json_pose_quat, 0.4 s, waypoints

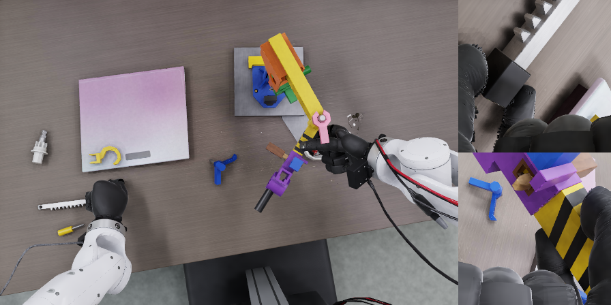R 410 -105 223, 48 88 0, -3 1 100, 23, tips 11 -123 195, 15 -160 189, -3 -123 118, 10 -123 107, 23 -120 99. L 380 350 10, 2 23 -97, 100 -3 1, 27, tips -22 122 196, -21 159 195, -27 122 116, -12 121 111, 6 120 104. Camera 347 50 1167, 8 -1 -100, -16 -99 0
{"right": {"position": [0.410, -0.105, 0.223], "rotation": [0.189, 0.164, 0.686, 0.683], "gripper": 0.023, "thumb": [0.011, -0.123, 0.195], "index": [0.015, -0.160, 0.189], "middle": [-0.003, -0.123, 0.118], "ring": [0.010, -0.123, 0.107], "little": [0.023, -0.120, 0.099]}, "left": {"position": [0.380, 0.350, 0.010], "rotation": [0.079, -0.713, -0.691, -0.088], "gripper": 0.027, "thumb": [-0.022, 0.122, 0.196], "index": [-0.021, 0.159, 0.195], "middle": [-0.027, 0.122, 0.116], "ring": [-0.012, 0.121, 0.111], "little": [0.006, 0.120, 0.104]}}

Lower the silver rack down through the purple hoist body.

{"right": {"position": [0.409, -0.105, 0.223], "rotation": [0.187, 0.161, 0.689, 0.681], "gripper": 0.000, "thumb": [0.010, -0.124, 0.195], "index": [0.014, -0.160, 0.190], "little": [0.024, -0.120, 0.099]}, "left": {"position": [0.379, 0.350, 0.006], "rotation": [0.084, -0.716, -0.687, -0.088], "gripper": 0.018, "thumb": [-0.019, 0.125, 0.195], "index": [-0.019, 0.155, 0.193]}}
